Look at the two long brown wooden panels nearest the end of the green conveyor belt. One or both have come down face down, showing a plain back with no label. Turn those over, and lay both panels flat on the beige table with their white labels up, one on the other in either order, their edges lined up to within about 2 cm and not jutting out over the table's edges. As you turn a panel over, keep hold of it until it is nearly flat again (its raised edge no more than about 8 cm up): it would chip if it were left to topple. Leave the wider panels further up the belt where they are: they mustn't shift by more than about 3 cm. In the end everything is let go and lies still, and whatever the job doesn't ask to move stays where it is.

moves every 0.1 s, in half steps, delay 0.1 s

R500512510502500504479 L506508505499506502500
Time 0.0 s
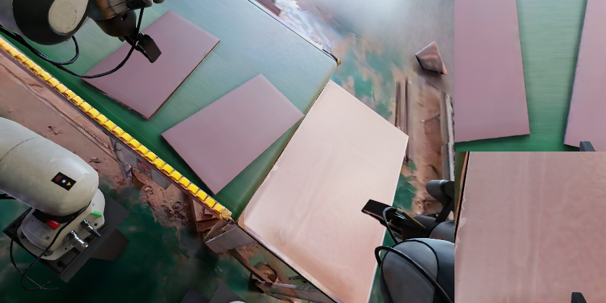C560 R622613274525588540583502444088e530562155 L473614371523589538584501445089e409562236

R501522518503498510479 L513514510500510503500
R502544540505498517481 L528528519501520506500
R505558558509496525492 L540538529499528507500
R506560561509496525500 L543540529499530507500
R509566566507494526500 L548544533498532509500
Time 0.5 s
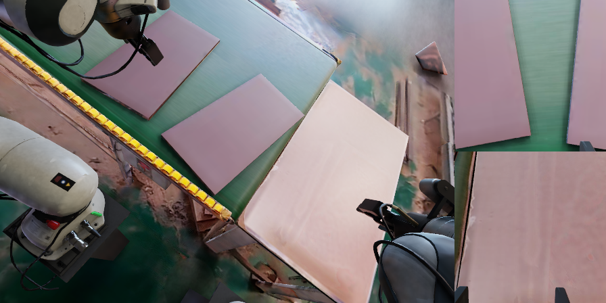C560 R622620279517589543582511444067e536558158 L476619373524590536578504437089e409558241

R511568567507494526500 L548542536498534509500
R513570571509494527500 L549540538500534510500
R514570572508494529500 L549540544500536510500
R519568573508494529500 L551540545500536510500
R520568575508494529500 L551540545500536510500
